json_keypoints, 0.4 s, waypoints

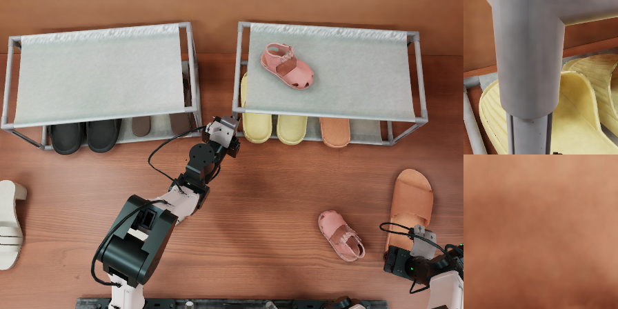R 134 -448 16, 16 -5 -99, -29 -96 0, 76. L 495 0 125, 87 -47 -14, -47 -88 0, 12. Camera 152 6 969, 28 0 -96, 1 -100 0
{"right": {"points": [114.2, -442.5, 134.2, 147.5, -402.1, 16.0, 120.0, -494.5, 16.0]}, "left": {"points": [390.2, 56.3, 141.3, 487.7, -13.5, 124.7, 502.5, 14.4, 124.7]}}

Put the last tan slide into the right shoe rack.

{"right": {"points": [109.5, -440.8, 133.1, 150.3, -393.7, 16.1, 118.2, -501.8, 15.7]}, "left": {"points": [389.6, 56.6, 141.0, 489.8, -8.2, 124.9, 499.2, 9.5, 124.8]}}
